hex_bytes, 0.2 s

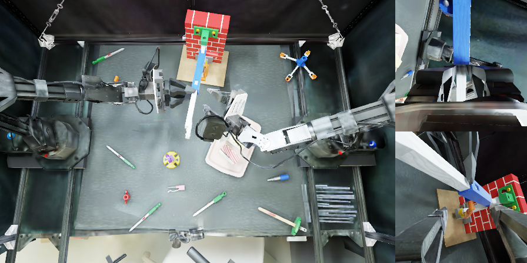R 39 639 249, -62 38 68, 25 -73 64, 45. L -9 651 270, 99 8 10, 5 -94 33, 14. Camera 877, 1 97 23, 100 -1 0

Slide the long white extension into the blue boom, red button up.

8008008008008008003F480C7E97F28008008006A6
